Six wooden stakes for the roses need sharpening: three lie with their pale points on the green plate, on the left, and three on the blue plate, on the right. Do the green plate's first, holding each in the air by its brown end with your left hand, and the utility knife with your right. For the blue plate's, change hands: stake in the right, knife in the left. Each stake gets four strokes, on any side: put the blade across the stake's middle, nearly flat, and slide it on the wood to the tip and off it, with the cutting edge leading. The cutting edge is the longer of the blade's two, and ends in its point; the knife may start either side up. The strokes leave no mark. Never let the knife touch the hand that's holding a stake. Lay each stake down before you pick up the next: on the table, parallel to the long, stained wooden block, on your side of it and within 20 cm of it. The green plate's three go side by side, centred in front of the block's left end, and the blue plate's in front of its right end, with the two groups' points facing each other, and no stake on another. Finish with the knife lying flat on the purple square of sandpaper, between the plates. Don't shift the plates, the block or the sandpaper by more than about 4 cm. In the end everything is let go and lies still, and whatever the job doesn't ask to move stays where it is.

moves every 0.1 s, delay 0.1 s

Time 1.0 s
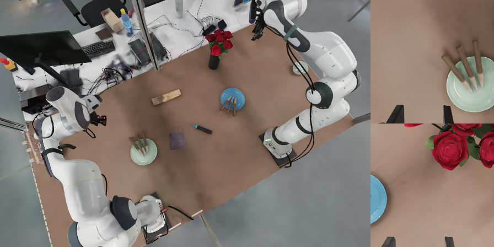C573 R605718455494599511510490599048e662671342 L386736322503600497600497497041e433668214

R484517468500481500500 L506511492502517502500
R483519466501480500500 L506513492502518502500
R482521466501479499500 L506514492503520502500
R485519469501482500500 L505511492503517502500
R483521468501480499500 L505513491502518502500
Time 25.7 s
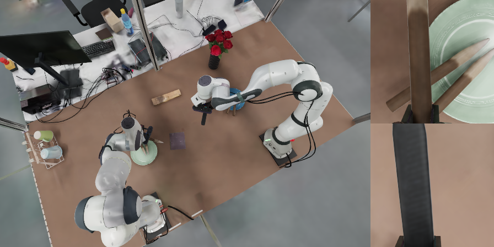C573 R539795368512599494406513531026e641682358 L426806320495600501475499403019e436670224

R488486506497529492490 L551497503500472495490
R488486505497529492490 L552496503501472495490
R488486506497530492490 L552496504502472495490
R488486506497530492490 L552497503503472496490
R488486506497529492490 L552497504508474497490
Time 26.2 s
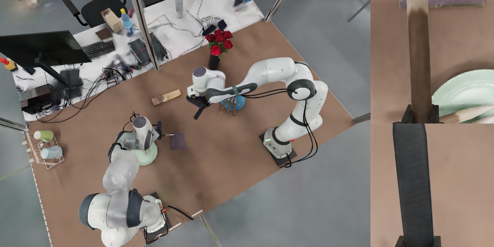C573 R535789374515598487427520565026e637686361 L445806321498600500514500401019e439670224

R487486506497529492490 L552496505513475498490
R487486506497529492490 L551497504517478500490
R487486506497529492490 L548498500519480503490
R487486506497529492490 L544497498519482506490
R490490502497521494490 L533497498515488504490
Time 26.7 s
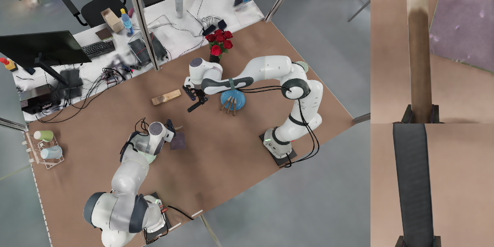C573 R531784379516597481452525584026e633689363 L462805323495599515539516409019e443670222

R489491502497521494490 L531496499515490504490
R493494499497515495490 L523496501512493502490
R492492500498518494490 L528497501513491503490
R494494498498513495490 L526498500511494502490
R493492500498518494490 L535498501514491504490
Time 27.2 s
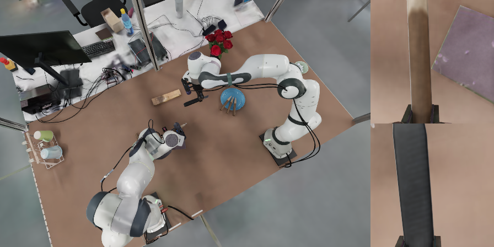C573 R528781382515596476474527593026e631692365 L472804323484594530549534420019e445670221

R491492502497522493490 L542498502515489507490
R490491504497526492490 L550498505517487509490
R489493505497528492490e485513501 L559499506517486510490
R488496505497528492490 L563504507516486510490
R491502501497528492490 L563509508514486510490
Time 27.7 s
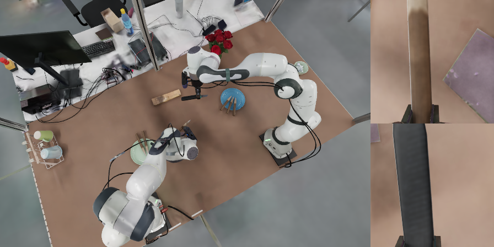C573 R526778386513595471502529596026e629695366 L483800322464581547554559440019e450671223

R494506497497528492490 L562514509512486510490
R497506494498520493490 L561517510511485511490
R498504494499513496490 L560518510510485512490
R497502494499507497490 L559518510509484513490
R496501493499504498490 L557518511508484514490
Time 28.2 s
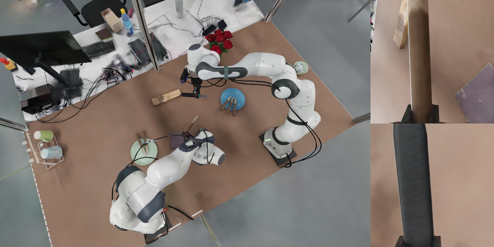C573 R525780387511594466528530591026e627696367 L502795323441560554550580466019e461680239

R497501493499503499490 L542521510504488510490
R497501493 L536519512503488510490
R498501495 L529515512502488511490
R499501497 L524511512502489510490
L522509511502489511490
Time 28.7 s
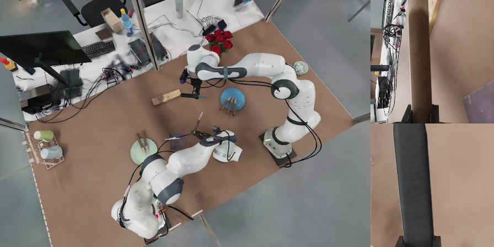C573 R524780385511593465530530590026e627696366 L514793326424543549540590483019e478697251

L518510509501490511490
L514510509500491512490
L512513508498493510490
L510515508497495507490
L508515507496497505490
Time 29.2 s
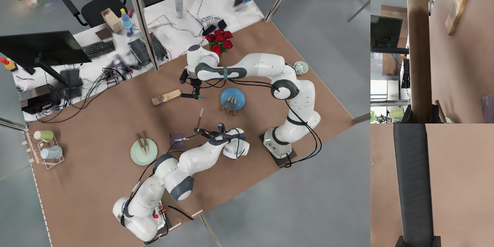C573 R524780385511593465531530590026e627697366 L519788329413528540530595496019e489710253

L507512507495498505490
L506510507495498505490
L506511507495499504490
L506515505495500503490
L505518503494501503490
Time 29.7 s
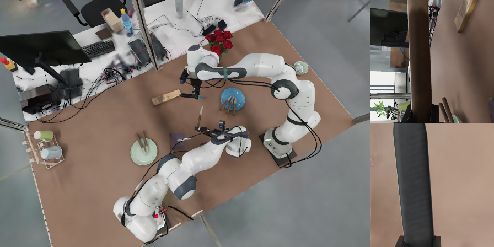C573 R524780385510593465531530590026e627697366 L519786331411526538527596499019e492714253

L504519502494501503490
L504520502494501503490
L504520502494501503490
L504520502494501502490
L503518502495501502490
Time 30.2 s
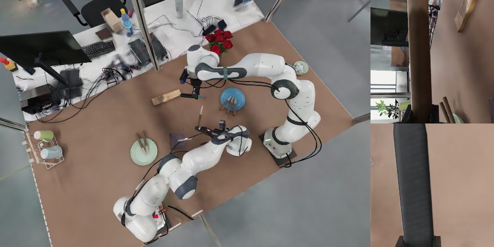C573 R524780385510593465531530590026e627697366 L520786331410525537526596497019e493716253

L503513502497501501490
L502506502
hold
L501497501
L500496500
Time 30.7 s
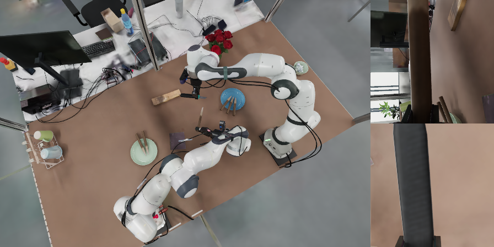C573 R524780385510593465531530590026e627697366 L521791331410525536524597494019e494720254

L499497499
L499498499
R495499486 L499498499
R490499472 L499498499
R488500467 L499498499
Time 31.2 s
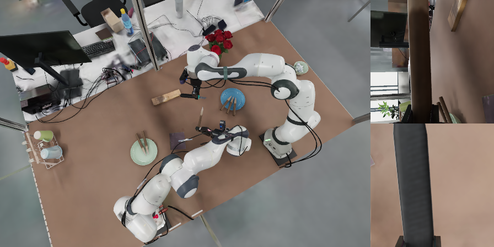C573 R523780384510593465531531590026e626696366 L521791331410525536525597494019e494719254

R487502459 L499498499
R488503456 L498499499
R489503453 L498499498
R495502466 L498500498
R498504466 L498501499
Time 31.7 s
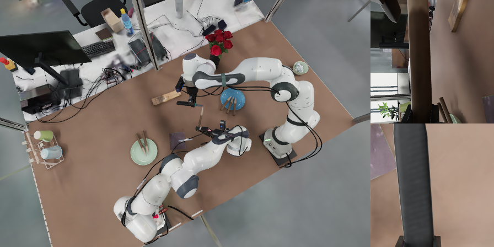C573 R517780369510593464530532590026e624696363 L521790331411525537525597494019e494719254

R500505464 L498501499
R500507458 L498501500
R503509453502500499490 L498501500
R506511453
R508509464503500499490
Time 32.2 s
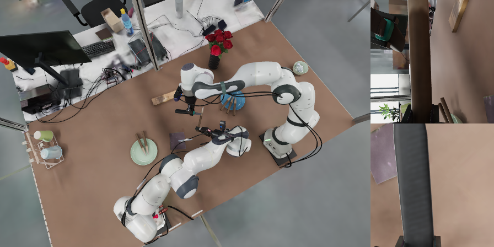C573 R514782354510593464529532590026e624694359 L521790331411525537524597494019e494718253

R510511479503501499490
R511512491
R510512498
R509512500
R508510501
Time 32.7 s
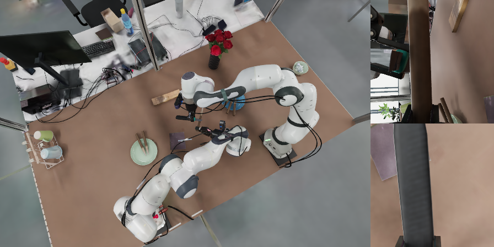C573 R516787346511593465529531591026e624692356 L520790331411525537524597494019e494718254

R508509501
R507508501
R507507501
R507507501
R500500500500500500490 L500500500
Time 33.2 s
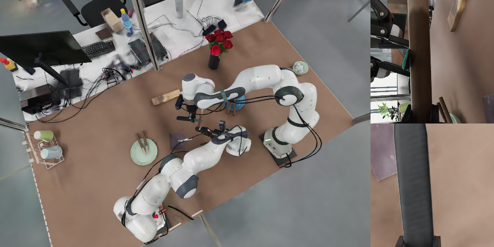C573 R517790346511593465530531590026e624692357 L521791331411526537525597493019e494718254

R500500500 L500500500
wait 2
R501502503
R502504505
R505505516
R508506526
R512507538
R515508545
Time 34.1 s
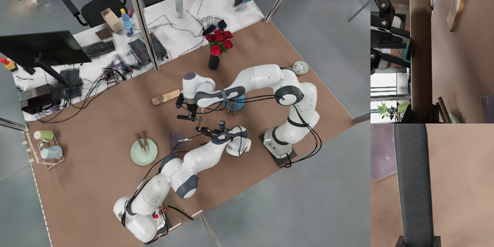C573 R518791350510593465531531590026e625692358 L521791331411526537525597494019e494718254

R513507536
R514508536
R515509536
R513509530500497499490
R514508535499497498490
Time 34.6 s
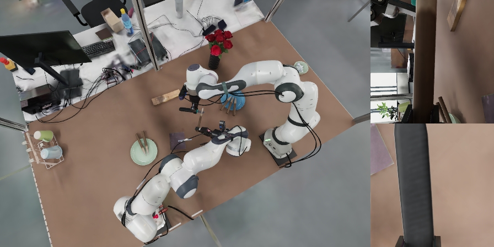C573 R522793365508593465531531590026e628692361 L520791331411526537525597494019e494718254

R514507539499497498490
R512507535499497498490
R504493528500497498490
R495477519500497498490 L502501501
R492476511500497498490 L502501501
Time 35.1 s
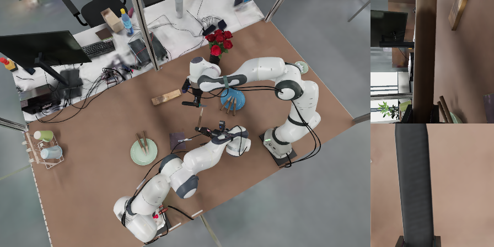C573 R526792376508593465532531590026e629693364 L520790331410525536525597494019e494718254

R488480492500497499490 L502501501
R486489475500497498490 L502501501
R485494460500498498490 L502501501
R489496466500499497490 L502501501
R490498464 L502501502
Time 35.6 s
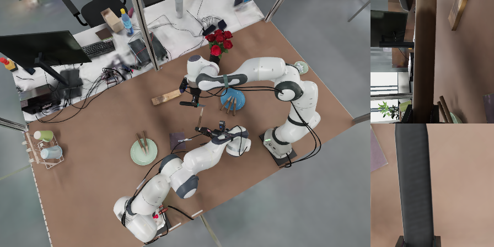C573 R522786371509593464529532590026e628693362 L520790331410525536525597494019e494718254

R492501464 L501501502
R491502459 L501502502
R491505456 L500502501
R492507458 L500502501
R494508463 L500502501
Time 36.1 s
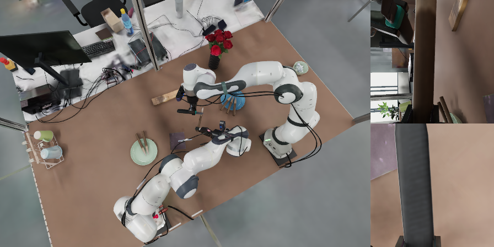C573 R517785355510593464529532590026e625692359 L521790331410525537525597494019e494718254

R496507471 L500502501
R498506478 L500502501
R500507486e499496491
R502509492e500496493
R504510496
